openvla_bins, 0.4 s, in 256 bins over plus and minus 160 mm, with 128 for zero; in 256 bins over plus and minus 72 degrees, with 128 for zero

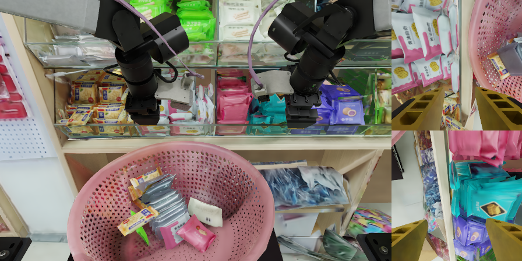R 213 -57 593, -1 42 91, 1 -91 42, 78. L -102 -46 602, 3 46 89, 0 89 -46, 42. Camera 416, -1 -84 -55

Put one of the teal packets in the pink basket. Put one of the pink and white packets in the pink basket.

127 128 127 128 128 128 209 128 128 127 129 128 128 110
